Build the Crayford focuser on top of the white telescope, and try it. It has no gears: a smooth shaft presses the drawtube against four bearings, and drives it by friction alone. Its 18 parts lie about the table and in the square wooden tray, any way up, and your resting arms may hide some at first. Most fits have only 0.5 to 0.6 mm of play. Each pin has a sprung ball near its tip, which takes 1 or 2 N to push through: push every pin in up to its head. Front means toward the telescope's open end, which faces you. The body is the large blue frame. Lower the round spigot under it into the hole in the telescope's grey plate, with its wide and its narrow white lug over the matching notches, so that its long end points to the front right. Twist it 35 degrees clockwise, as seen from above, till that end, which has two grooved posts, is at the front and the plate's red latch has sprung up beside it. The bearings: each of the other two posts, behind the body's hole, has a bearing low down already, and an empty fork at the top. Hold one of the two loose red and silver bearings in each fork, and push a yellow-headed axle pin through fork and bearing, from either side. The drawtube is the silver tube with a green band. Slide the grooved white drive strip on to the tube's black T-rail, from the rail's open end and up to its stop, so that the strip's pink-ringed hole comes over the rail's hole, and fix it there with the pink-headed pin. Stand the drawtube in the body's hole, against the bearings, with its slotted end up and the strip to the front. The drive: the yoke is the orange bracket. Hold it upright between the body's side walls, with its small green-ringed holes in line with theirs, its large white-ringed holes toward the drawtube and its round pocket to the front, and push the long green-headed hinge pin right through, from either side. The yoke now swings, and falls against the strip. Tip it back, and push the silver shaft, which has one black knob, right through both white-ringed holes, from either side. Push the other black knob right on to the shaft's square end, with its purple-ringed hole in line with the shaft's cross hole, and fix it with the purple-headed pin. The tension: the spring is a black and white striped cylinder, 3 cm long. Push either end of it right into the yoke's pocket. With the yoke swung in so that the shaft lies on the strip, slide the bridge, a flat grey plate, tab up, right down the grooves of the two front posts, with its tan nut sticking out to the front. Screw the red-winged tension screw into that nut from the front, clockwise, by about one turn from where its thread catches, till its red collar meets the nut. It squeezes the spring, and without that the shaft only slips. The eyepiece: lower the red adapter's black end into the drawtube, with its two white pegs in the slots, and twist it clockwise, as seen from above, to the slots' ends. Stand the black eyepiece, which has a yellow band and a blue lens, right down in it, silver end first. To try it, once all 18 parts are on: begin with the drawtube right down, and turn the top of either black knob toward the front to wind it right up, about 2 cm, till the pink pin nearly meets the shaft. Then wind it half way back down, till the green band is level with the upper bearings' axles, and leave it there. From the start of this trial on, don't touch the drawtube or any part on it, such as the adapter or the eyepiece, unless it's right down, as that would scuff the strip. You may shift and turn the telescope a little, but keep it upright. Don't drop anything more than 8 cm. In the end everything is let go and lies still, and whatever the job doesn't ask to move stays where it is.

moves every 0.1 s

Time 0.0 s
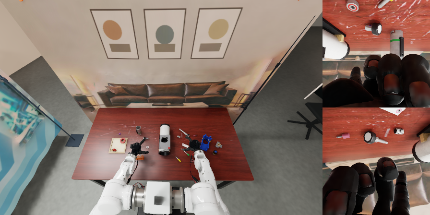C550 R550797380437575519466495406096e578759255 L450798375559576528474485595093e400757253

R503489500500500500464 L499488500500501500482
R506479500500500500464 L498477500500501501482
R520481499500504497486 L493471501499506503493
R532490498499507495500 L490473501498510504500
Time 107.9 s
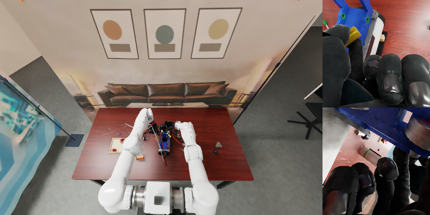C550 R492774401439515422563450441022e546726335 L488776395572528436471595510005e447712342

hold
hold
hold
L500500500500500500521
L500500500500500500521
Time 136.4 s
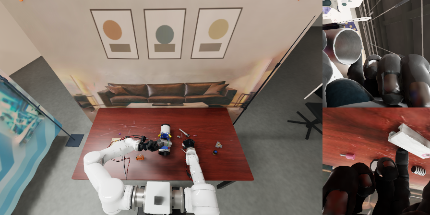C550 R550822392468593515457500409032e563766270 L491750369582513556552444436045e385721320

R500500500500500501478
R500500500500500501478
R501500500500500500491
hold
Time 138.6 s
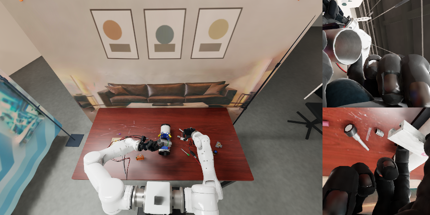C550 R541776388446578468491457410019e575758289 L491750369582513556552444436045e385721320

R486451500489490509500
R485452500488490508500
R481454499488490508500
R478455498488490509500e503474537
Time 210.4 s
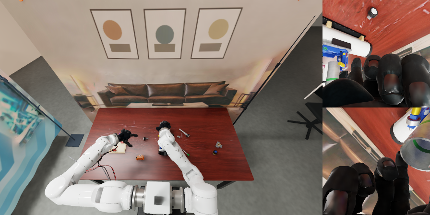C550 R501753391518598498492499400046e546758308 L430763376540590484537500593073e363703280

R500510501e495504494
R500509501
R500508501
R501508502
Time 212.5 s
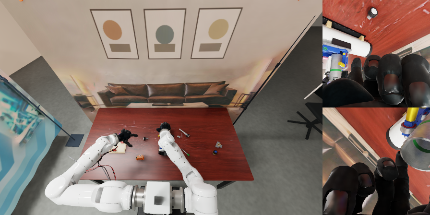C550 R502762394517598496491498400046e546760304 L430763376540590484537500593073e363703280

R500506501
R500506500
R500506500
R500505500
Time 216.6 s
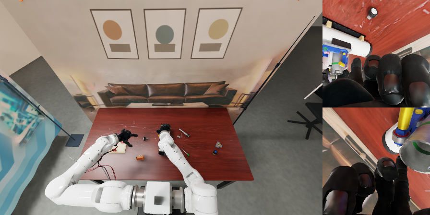C550 R502770394519598497492498400059e548761302 L430763376540590484537500593073e363703280

hold
hold
R498494500500500500514 L503503499501500504460
R495488500500500500514 L505506498502499508460
R493479500500500500508 L510509495502498511479
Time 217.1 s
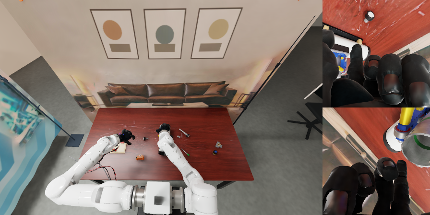C550 R501767394519598496492498400072e547760303 L430765376532594487535501594032e363705280

R493474499 L513512493502498513500
R509480494500497504500 L516513492502498513500
R526489489499495508500 L517512493503498512500
R535496488499496508500 L517510494503499510500
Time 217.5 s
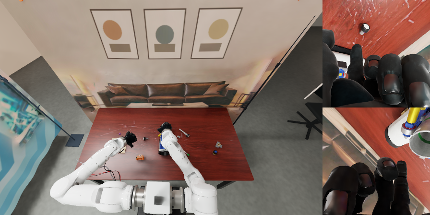C550 R505760392512599497497497400073e550760302 L433770373512599492531504595032e365712281

R535499488499496509500 L517510494502499509500
R536501487499495510500 L515510495502499510500
R540502486499495510500 L516510495502499510500
R528502491499497506500 L514506497501499505500
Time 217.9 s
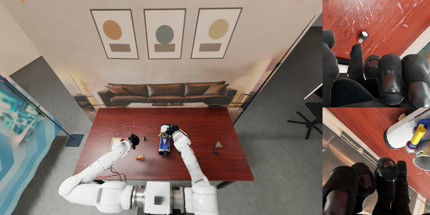C550 R517759387499600496505496400073e561763293 L437775372497600495528506596032e368723284

R528503491499497506500 L515507496501499505500
R530503488499494510500 L511510496502498510500
R540503487498495510500 L517513493502499510500
R528503491498498506500 L515507496501500505500
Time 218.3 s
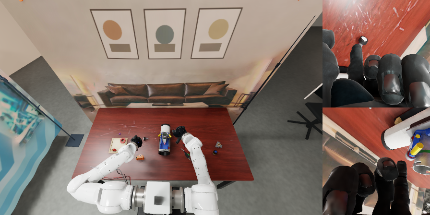C550 R528760382487599494513496401073e569763284 L440778370483599497524507597032e373732288

R528503492499498506500e520496482 L514508495501500505500
R530504488499494509500e524494477 L510510497502499510500
R541506487498495510500 L516515493501499511500
R527506492498498506500 L514509496501500506500
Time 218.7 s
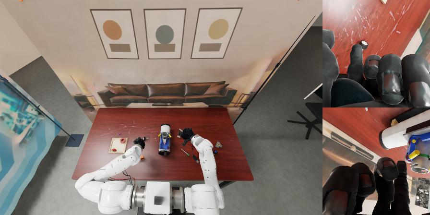C550 R539760378475596492521498402073e576761276 L443782369470595500521507598032e379739291

R527505492499498506500 L515511495501500506500
R529504488499494510500 L511513495502498512500
R533506490498496508500 L515516492501499511500
R530506491498497507500e522488487 L518517493501499512500
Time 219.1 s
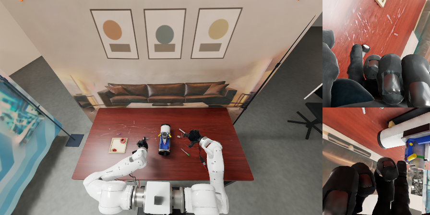C550 R549761374464593490528500404073e581759271 L445787367455589502517506598032e387747295

R526505490498495508500e524485487 L518520492502497516500
R519506494498498504500 L522524490502497517500
R509505498 L523525490502498517500
R501502499e510493496 L521525491502498518500e545527497
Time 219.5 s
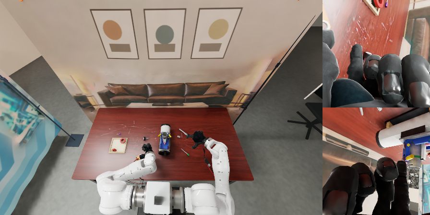C550 R554762372459590488530501405073e586756268 L450794364434575505510503599032e401756298

Re513491496 L519524491502498517500e545526491
R501503498 L515520490499498509500
R500502498 L511518491499499508500
L507514495501499510500e526513487
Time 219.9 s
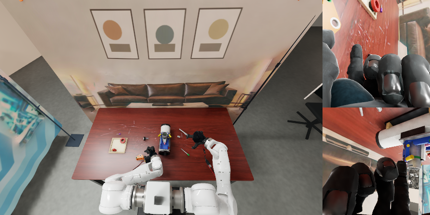C550 R554762372459590488530501405073e588754267 L454800362422562505507501600032e412762295

Re511491498 L509515494501499510500e528514483
Re513490497 L508514493499498506500
L505511495499499504500
L502508497500499503500e513506485
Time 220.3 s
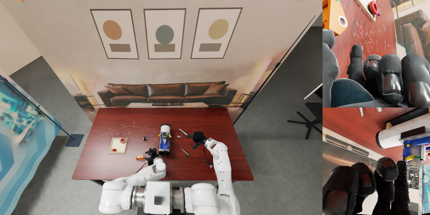C550 R554762372459591488530501405073e591752267 L456804361416555504505500600032e419766291

L502508497500500503500e514507481
L502511494499499503500
Re509492499 L501511495499499503500
Re510491499 L501508498e512504486
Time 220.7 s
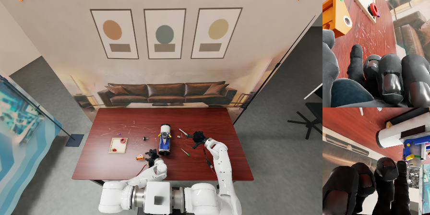C550 R554762372459590488530501405073e592751266 L455807360414551504504500600032e423767287

L502504498e510504486
L501504496
L501502498
hold
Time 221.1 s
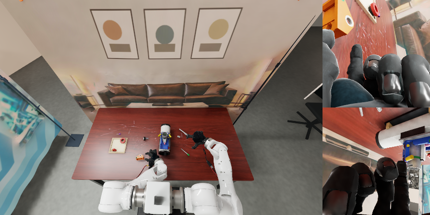C550 R554762372459590488530501405073e593750266 L456808360414551503504501600032e425768284

hold
hold
hold
hold
L494505500501500501500
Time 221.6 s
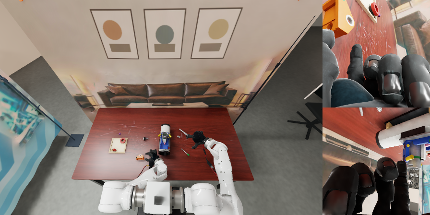C550 R554762372459590488530501405073e593749266 L456808360414551503504500600032e425768283

L490510500
L487512499e500501488
L491507499501499501500e504502485
L493508497
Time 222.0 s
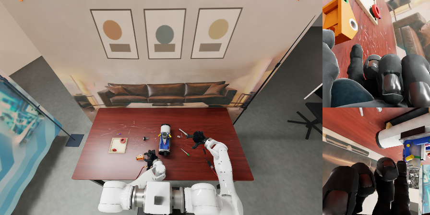C550 R554762372459590488530501405073e593749266 L452812360413550504504499600032e425769280

L496507498
L494506500
L495503500e503501490
L494504500e504501488
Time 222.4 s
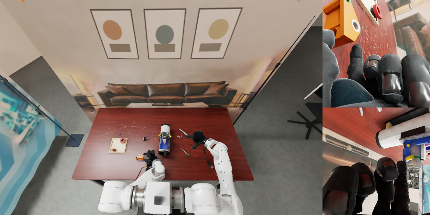C550 R554762372459590488530501405073e593749266 L450813361413550504504498600032e425769278

L495506497
L495506498
L496503499
L497502500
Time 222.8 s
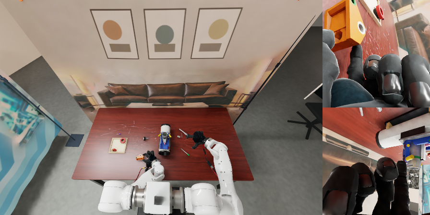C550 R554762372459590488530501405073e593749266 L449815360414550503503499600032e425769276

hold
hold
hold
hold
L499500500500500500478
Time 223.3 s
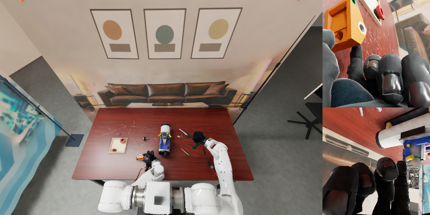C550 R554762372459590488530501405073e593749266 L449815360413550503503499600025e425769276

L499500500500500500478
L499499500500500500492
L500499500
hold
